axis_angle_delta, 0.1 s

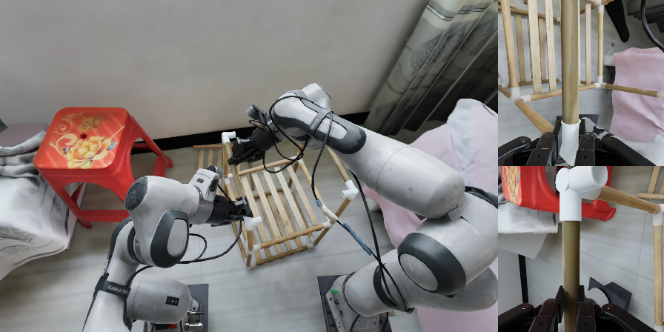R 379 74 558, -20 75 -64, 7 -64 -77, 18. L 188 44 570, 14 -61 -78, 17 -76 62, 21. Camera -110 50 1338, 52 -3 -86, -6 -100 -1

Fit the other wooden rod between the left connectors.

right position: -0.6 -0.2 -0.1; rotation: -0.99 0.03 -0.12 0.1; gripper: 0.0
left position: 0.4 0.0 -0.1; rotation: -0.78 0.59 -0.19 0.5; gripper: 0.0
